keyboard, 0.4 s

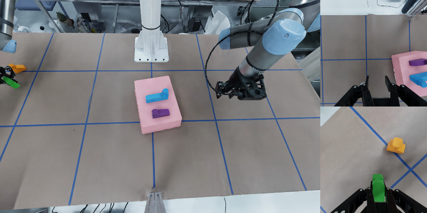R -888 735 486, 0 100 0, 66 0 75, 32. L 315 516 299, -1 100 0, -100 -1 -4, 54. Camera 789, 4 91 42, 100 -5 0

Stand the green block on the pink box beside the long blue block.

R> d28 r2 s25 q2 x31
